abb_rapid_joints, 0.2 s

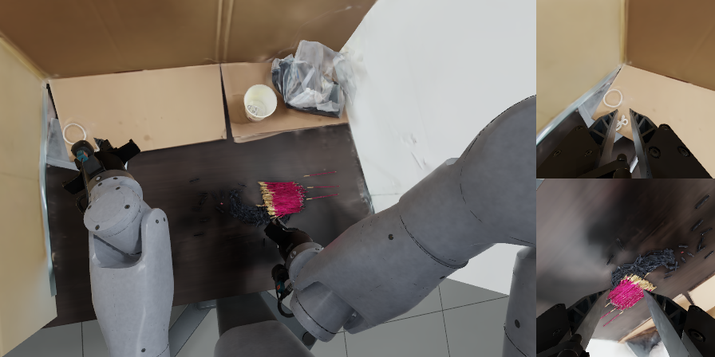R joints 15 -89 -67 -136 62 51 -27, 217 -101 71, 36 -1 -93, 61 76 23, 49. L joints 102 -93 -89 -108 -23 38 41, 429 279 67, 65 40 -65, 53 -85 1, 17. Camera 271 68 713, 9 -22 -97, -10 -97 21
T_ROB_R: MoveAbsJ [15.4,-89.3,-66.8,-136.1,62.3,50.6,-27.1], vmax, fine, tool0;
T_ROB_R: g_MoveTo 48.9;
T_ROB_L: MoveAbsJ [102.4,-92.8,-89.1,-107.5,-22.8,37.8,41.4], vmax, fine, tool0;
T_ROB_L: g_MoveTo 17.1;

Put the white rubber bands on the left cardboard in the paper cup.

T_ROB_R: MoveAbsJ [17.7,-87.9,-74.9,-139.1,59.2,44.0,-34.6], vmax, fine, tool0;
T_ROB_R: g_MoveTo 49.8;
T_ROB_L: MoveAbsJ [99.6,-94.5,-90.1,-104.3,-22.9,38.1,43.5], vmax, fine, tool0;
T_ROB_L: g_MoveTo 16.4;
